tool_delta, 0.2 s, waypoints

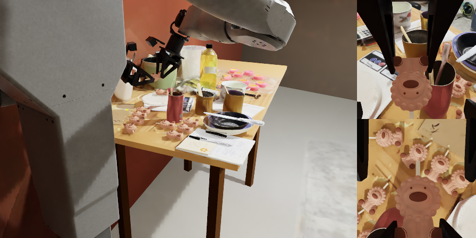R -63 297 1099, -44 87 -22, -41 2 91, 36. L -113 302 1074, 86 35 37, 39 -1 -92, 89. Camera 475, 0 40 92, 100 -1 0

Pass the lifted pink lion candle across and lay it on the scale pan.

R500500500500500500494 L501500524501501500500
